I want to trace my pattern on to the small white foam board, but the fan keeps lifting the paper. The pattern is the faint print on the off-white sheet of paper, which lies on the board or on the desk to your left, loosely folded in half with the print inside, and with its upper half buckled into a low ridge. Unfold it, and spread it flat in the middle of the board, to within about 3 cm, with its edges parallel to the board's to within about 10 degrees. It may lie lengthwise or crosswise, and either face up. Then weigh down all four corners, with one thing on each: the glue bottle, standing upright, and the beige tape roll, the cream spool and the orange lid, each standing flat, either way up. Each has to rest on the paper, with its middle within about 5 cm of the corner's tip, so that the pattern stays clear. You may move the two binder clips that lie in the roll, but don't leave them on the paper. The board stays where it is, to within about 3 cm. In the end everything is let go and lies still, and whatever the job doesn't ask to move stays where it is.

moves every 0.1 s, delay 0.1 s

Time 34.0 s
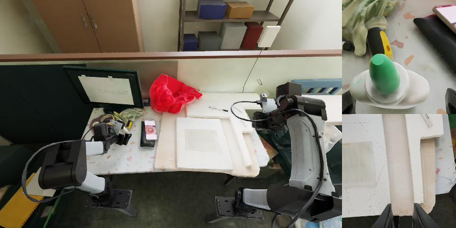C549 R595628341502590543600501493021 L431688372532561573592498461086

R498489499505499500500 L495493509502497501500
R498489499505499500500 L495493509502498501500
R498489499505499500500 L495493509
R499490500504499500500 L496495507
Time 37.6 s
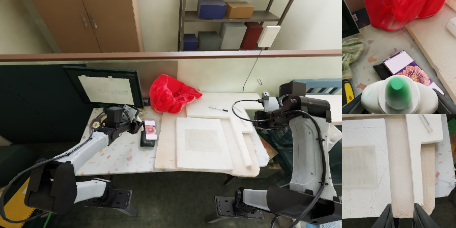C549 R594626341501589546600501494021 L463660373542559569586500449057

L563493506500500501500
L566496506500501501500
L570495507501501500500
L571494509502501499500
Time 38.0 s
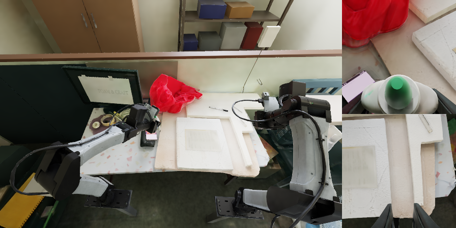C549 R594626341501589546600501494021 L488660373546562564581500442057

L573494509502502499500
L574495508502502500500
L574495508502503500500
L573496507502503500500
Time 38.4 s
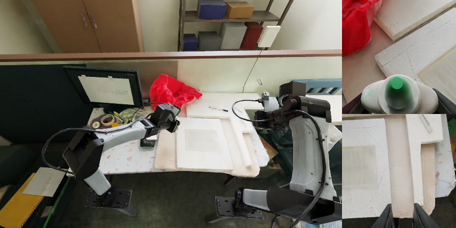C549 R594626341501589546600501494021 L516660374551561561577500436057

L571497506501504500500
L571498506501504500500
L573498506502504500500
L575498505502505500500
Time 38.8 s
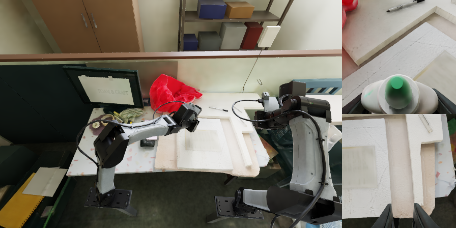C549 R594626341501589546600501494021 L542661374555561557572500431057

L569499504501505500500
L562499504501504500500
L549502504502503500500
L541505504502503499500
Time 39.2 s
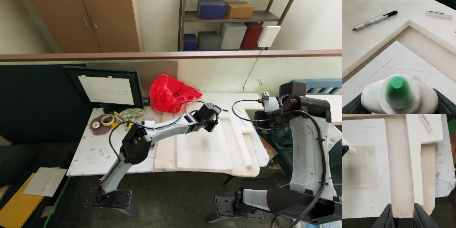C549 R594626341501589546600501494021 L565662374559561553567500426057

L524516503
L513524502
L505527501
L501530500
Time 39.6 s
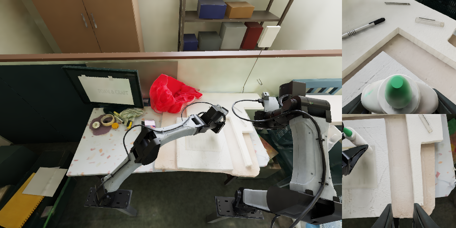C549 R594626341501589546600501494021 L572665375562558553566499425057

L498533498499499504500
L496533497499499505500
L497526497499500504500
L497520497499500504500
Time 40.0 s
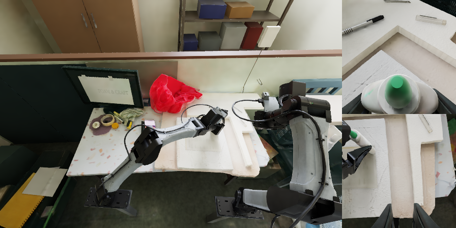C549 R594626341501589546600501494021 L573670375562558553566499425057

L497516498499500504500
L497516498499500504500
L497515498499500503500
L497515498499500503500
L497514498499500503500
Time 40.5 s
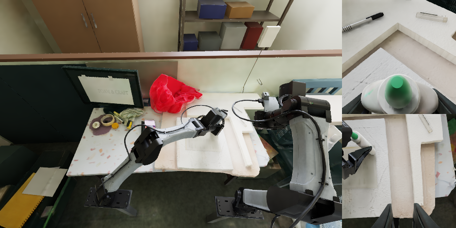C549 R594626341501589546600501494021 L572672375561559553566499425057

L498509499
L499504499
hold
hold
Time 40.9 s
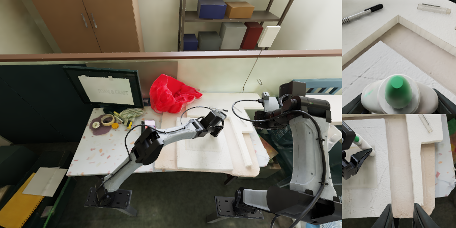C549 R594626341501589546600501494021 L572674374560561553566500425057

hold
L500500500501500500528
L500499500501500500528
L500500499500500501516
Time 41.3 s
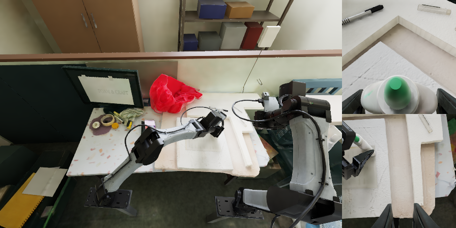C549 R594626341501589546600501494021 L572675374560560553566500425083

hold
hold
L500498501
L500497500
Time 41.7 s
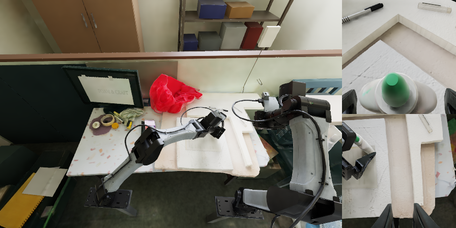C549 R594626341501589546600501494021 L572675374559561553566501425084

L499496499
L497493497
L495490495
L490485490
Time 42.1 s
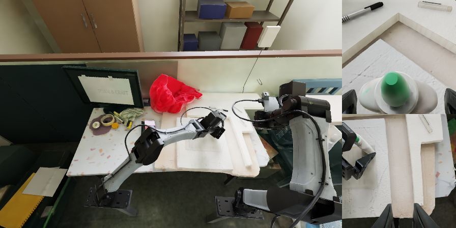C549 R594626341501589546600501494021 L571677374558562552566501425084

L487474487
L480458485503500496500
L475447484504499494500
L459451490502498494500
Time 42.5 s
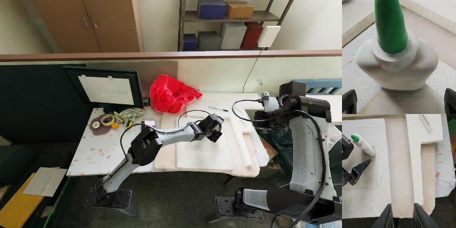C549 R594626341501589546600501494021 L564676369557565551566502425084

L447460497501496496500
L432471503499495498500
L420477512498493498500
L413478515498493498500
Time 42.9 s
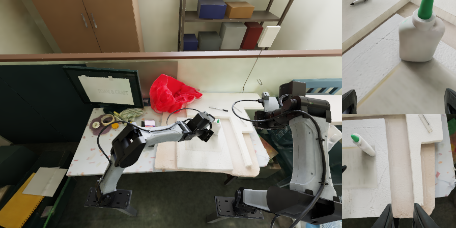C549 R594626341501589546600501494021 L544670368553566553570502428084

L413478512498494497500
L417479509498495497500
L420482507498496498500
L420486506497497498500
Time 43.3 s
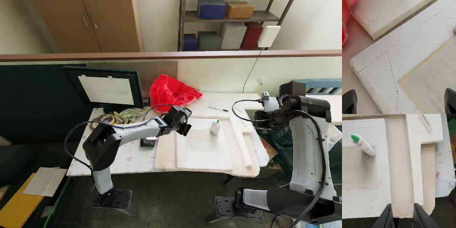C549 R594626341501589546600501494021 L515666374546568557577501436084

L419491504497497499500
L419492503497497499500
L420493502497498499500
L421492502497499499500
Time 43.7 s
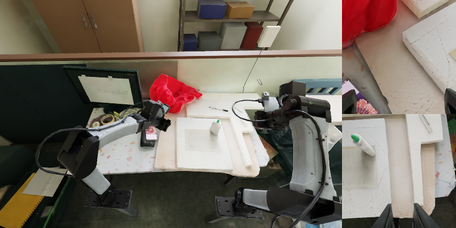C549 R594626341501589546600501494021 L486665379539572557583500444084

L421493502498499499500
L423493502499500499500
L424494501499501499500
L425494502499501500496
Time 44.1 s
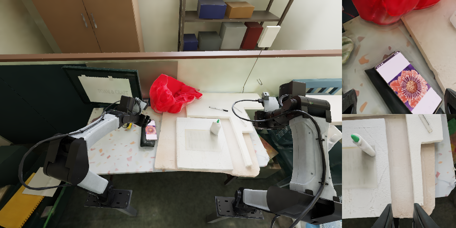C549 R594626341501589546600501494021 L456666382532576556587498452084

L427493503500501499500
L428490508502501499500
L427492513503501500500
L426499512502501500500
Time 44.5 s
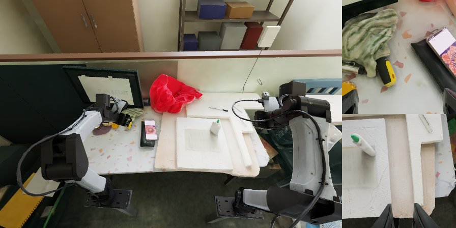C549 R594626341501589546600501494021 L428667384527580554591497458081

L426503512501501501500
L426506512502501501500
L426508513502500501500
L431508511502500501500
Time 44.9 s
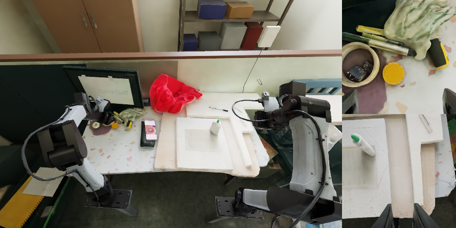C549 R594626341501589546600501494021 L401673388523583551593497463081

L437508511502500501500
L450510510503501501500
L460513508503501500500
L477517505503501499500
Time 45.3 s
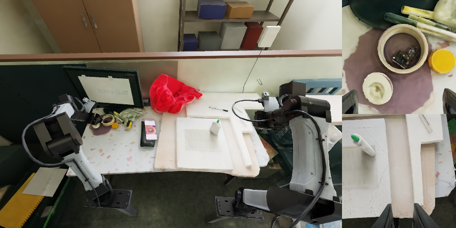C549 R594626341501589546600501494021 L382679391520584550594498466081

L487519505504501499500
L495514505504501499500
L500515499502501497500
L502513496501501496500
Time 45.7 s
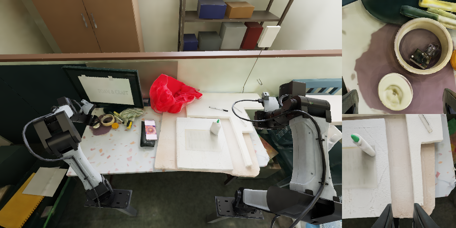C549 R594626341501589546600501494021 L379684393518584552594501465081

L502509497501501496500
L502505497501500496500
L502504497502500496500
L502503497502500496500
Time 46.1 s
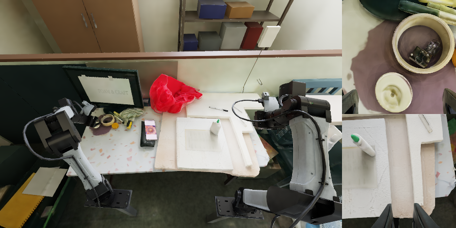C549 R594626341501589546600501494021 L379686393518584552594501465081

L502503497501500496500
L501501498501500497500
hold
hold
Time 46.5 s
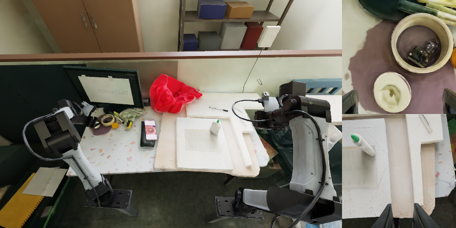C549 R594626341501589546600501494021 L379686392521583552594499465081

hold
hold
hold
hold
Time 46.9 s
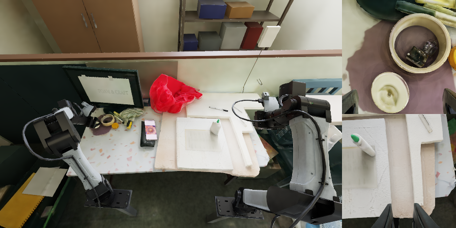C549 R594626341501589546600501494021 L379686392521582553594498465081

L499502500
L498503500
L497506500
L497509500
L495514501
L494518501
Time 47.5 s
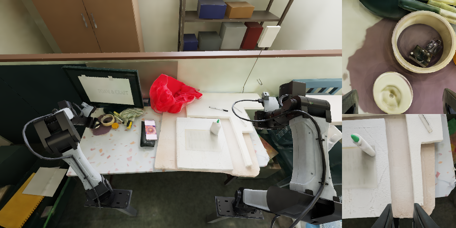C549 R594626341501589546600501494021 L378689392521582553594498465081

L495520500500500500500
L496520500
L498519501
L499519502
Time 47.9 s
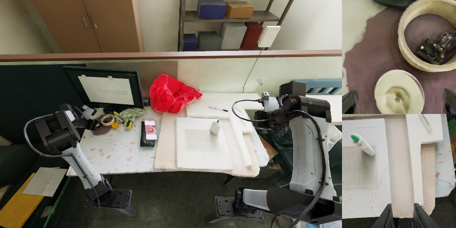C549 R594626341501589546600501494021 L376696393521582553594499466081

L500516501
L501513500
L501506500
L500502501
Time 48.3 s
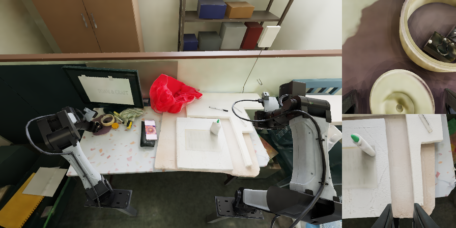C549 R594626341501589546600501494021 L376701393521582553594498466081

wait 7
L500498501
L500498501
L500498501
L500498501
L500498501500499500461
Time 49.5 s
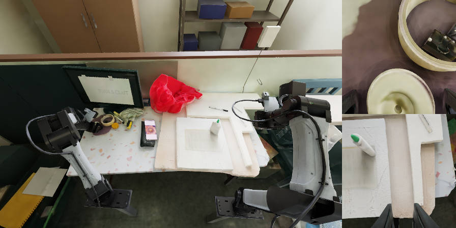C549 R594626341501589546600501494021 L376701393521582552594498465081

L500498501500499500461
L500498501500499500482
L500498501500500500493
L500499501500500500493
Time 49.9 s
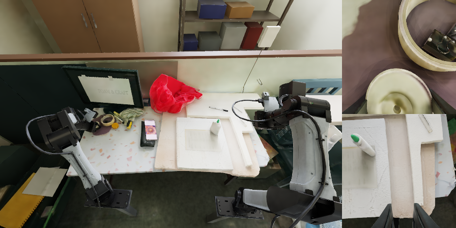C549 R594626341501589546600501494021 L376701393521582552594498465049

L499498501500500500493
L499498501
L499498501
L499498501
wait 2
L500499500500500500505
L500498500
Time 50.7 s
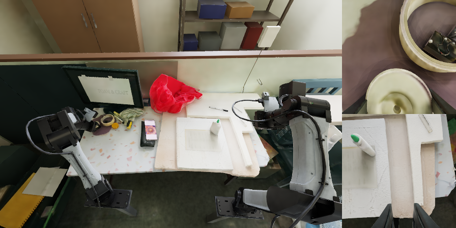C549 R594626341501589546600501494021 L376701393521582552594498465049

L500494501
L499490501
L499482502
L498475503
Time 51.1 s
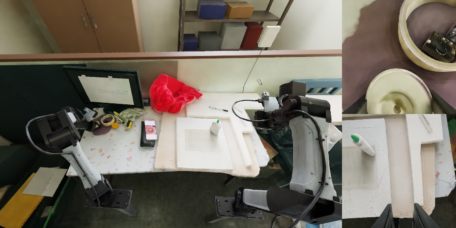C549 R594626341501589546600501494021 L376700393522583551594496465049

L498462503
L498450504504500503500
L505446503505500504500
L512445502506501504500
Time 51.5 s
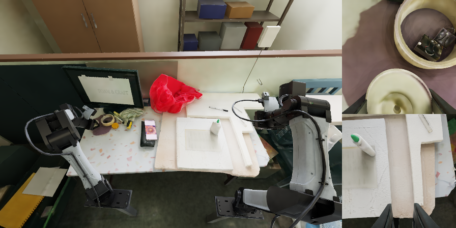C549 R594626341501589546600501494021 L377692392523584549594494465049

L532455496504503503500
L551463493503505503500
L572472487501506502500
L578478483500506501500
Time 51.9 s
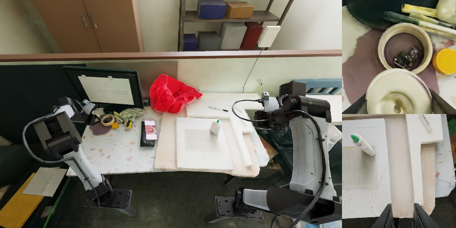C549 R594626341501589546600501494021 L391679390525582551591498460049

L579482481500505501500
L577484480500505501500
L577489479500504501500
L576492479499503501500
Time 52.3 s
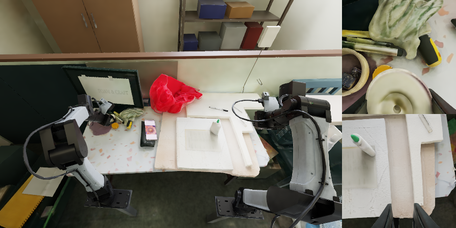C549 R594626341501589546600501494021 L419673385530582549586499449049

L575497478498502501500
L574500478499502501500
L573503478499501501500
L572504477498501501500
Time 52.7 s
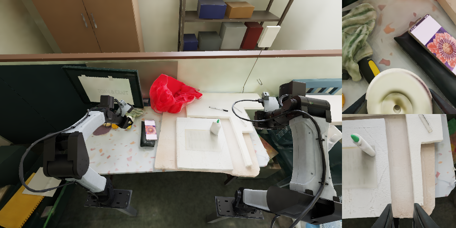C549 R594626341501589546600501494021 L447671378535582546580499440049

L570504478498500501500
L569504480499499501500
L568504481500499502500
L568505482500499502500
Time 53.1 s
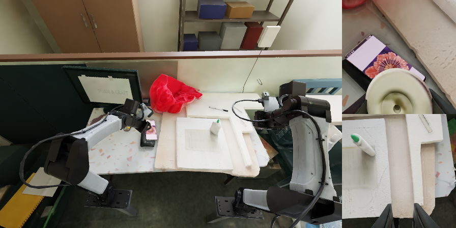C549 R594626341501589546600501494021 L475671370540582541574498433049

L569505486500499502500
L571501491501499502500
L572498492502499501500
L572498492503500501500
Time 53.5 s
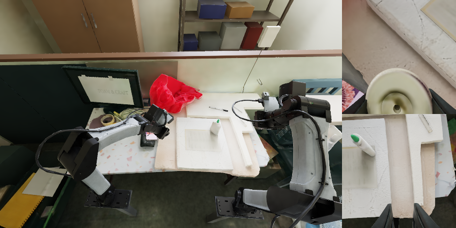C549 R594626341501589546600501494021 L502673362542583536568498427049

L572501491502500501500
L572502491502501501500
L573503490502501501500
L573502489502502501500
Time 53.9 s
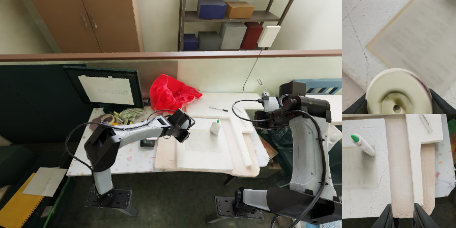C549 R594626341501589546600501494021 L528673356544583533563498422049

L573503489503502501500
L573503490503502501500
L567504491503502501500
L561504493503502500500
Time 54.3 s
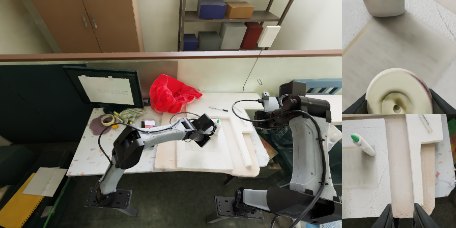C549 R594626341501589546600501494021 L554675350546584530557498418049

L549507495503501500500
L540510497503501500500
L524519499
L513528500503498501500
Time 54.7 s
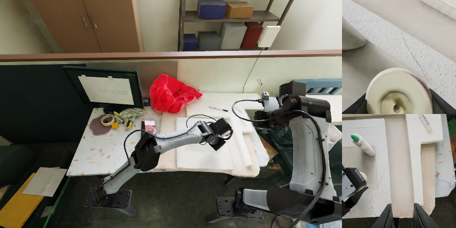C549 R594626341501589546600501494021 L569678347548583528553498415049

L505530502502497501500
L499532501502497503500
L495535500501498505500
L494534499501498505500
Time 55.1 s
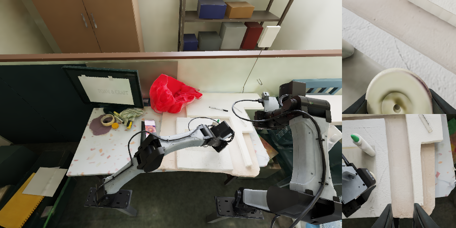C549 R594626341501589546600501494021 L572682348550581529553498416049

L494527499501498505500
L494521499501498505500
L495517499501498504500
L495516499501498504500
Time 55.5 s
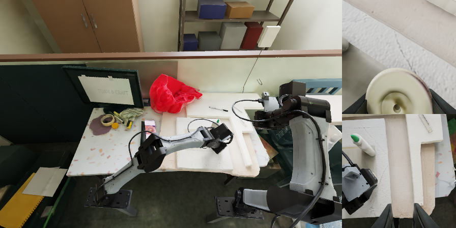C549 R594626341501589546600501494021 L572685347550582529554498416049

L495516499501498504500
L495516499501498504500
L495514499501499503500
L497510499
L498504500
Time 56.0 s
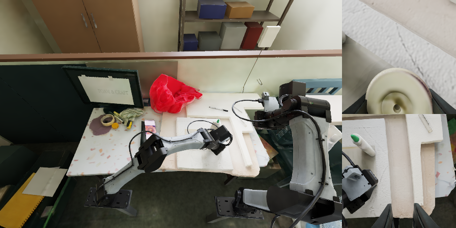C549 R594626341501589546600501494021 L570689347547583530554500416049

hold
hold
L500499500500500500520
L500499500500500500520
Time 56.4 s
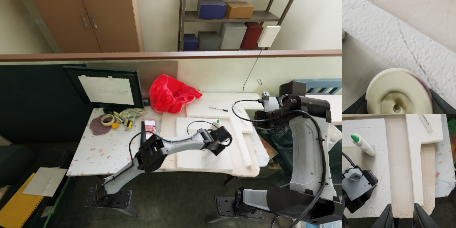C549 R594626341501589546600501494021 L570689347547583531555501416057

L500499500500500500511
hold
hold
hold
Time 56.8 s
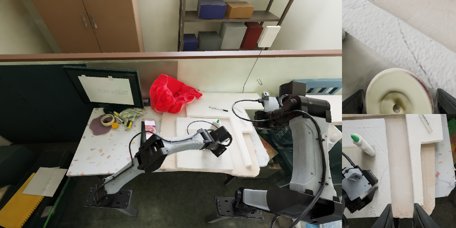C549 R594626341501589546600501494021 L570689347547583531555501416068

L501498500
L501497500
L501493500
L502488500
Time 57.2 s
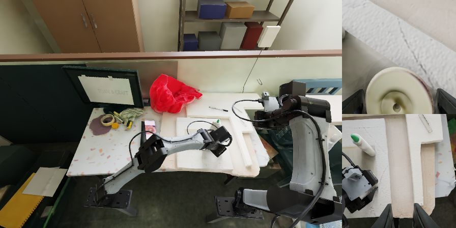C549 R594626341501589546600501494021 L570689347546583531555501416068

L503479501
L506471502
L505462503501500497500
L503459503501500497500
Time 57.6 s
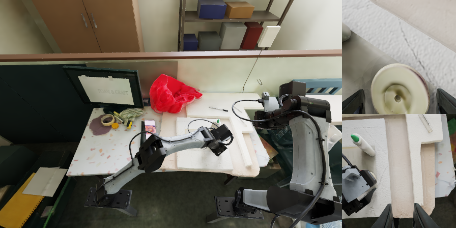C549 R594626341501589546600501494021 L569684347544585530555501416068

L492464505501498497500
L481471508502497496500
L458476511501494497500
L442467516502492496500
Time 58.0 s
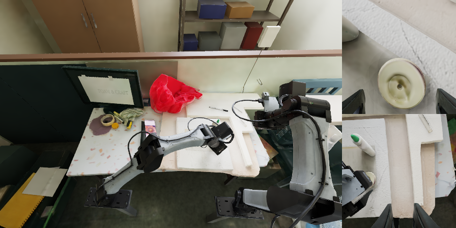C549 R594626341501589546600501494021 L564683345542586529555502417068

L427458525503489494506
L420459528503487494506
L417467525503487495505
L418475522503488496500
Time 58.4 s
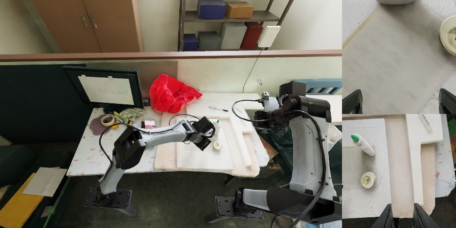C549 R594626341501589546600501494021 L539676354539585536566501425074

L419480520502489497500
L420481520502490497500
L421481520503491496505
L422482518503492496505
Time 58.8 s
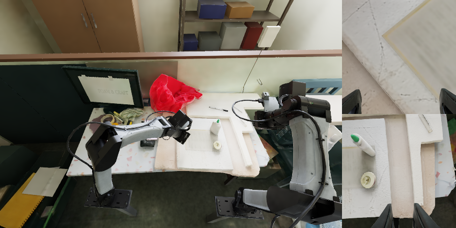C549 R594626341501589546600501494021 L511675362533585542577502436077

L422484516502492496505
L423485516503493497500
L424487516503494497500
L425488515503494497500
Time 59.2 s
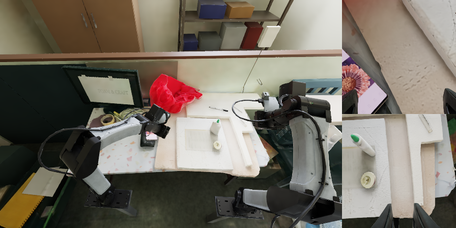C549 R594626341501589546600501494021 L483674370527585546585502448081

L425488515503495497505
L425489515503495497505
L426489513503496497505
L427491511503497498500
